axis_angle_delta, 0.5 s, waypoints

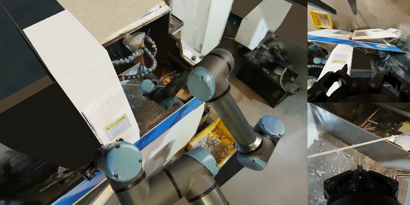R 633 -191 21, 14 -34 -93, -92 -39 0, 3. L 375 347 562, 47 2 -88, -1 100 2, 87. Camera 95 403 1264, 36 -39 -85, -74 -67 0

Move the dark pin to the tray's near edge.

right position: -0.5 1.0 1.4; rotation: 0.24 -0.15 0.96 0.4; gripper: 0.0
